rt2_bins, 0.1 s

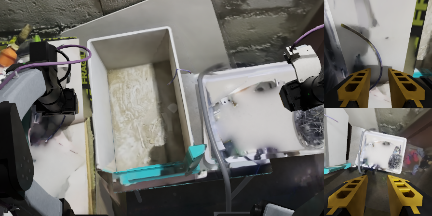R 292 -313 150, 32 1 -95, 31 -95 10, 35. L 308 269 14, 7 4 -100, 7 -100 -3, 31. Camera -4 -6 852, 35 1 -94, 0 -100 -1

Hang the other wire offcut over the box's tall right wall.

0 128 128 128 128 128 128 157 128 128 129 128 128 128 170
